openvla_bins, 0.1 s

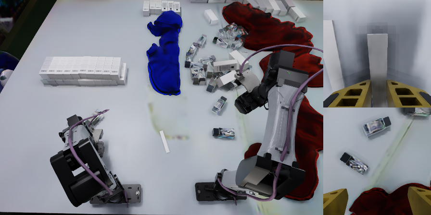R 319 -25 714, 1 18 98, 83 -55 9, 65. L -285 212 858, 0 53 85, 100 -3 1, 15. Camera 867, 0 -52 -86

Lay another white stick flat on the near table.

128 128 128 128 128 128 174 127 126 126 129 128 128 0
